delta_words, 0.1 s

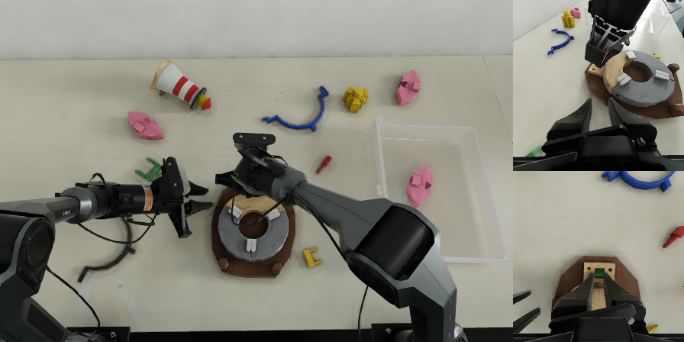R 0 782 326, 1 96 27, 100 0 -6, 15. L -114 778 293, 73 64 25, 32 0 -95, 26. Camera 834, 0 91 42, 100 0 0

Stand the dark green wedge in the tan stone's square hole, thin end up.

R right 1 down 8 away 1 cw 1 close 15 L right 0 tipaway 0 open 1
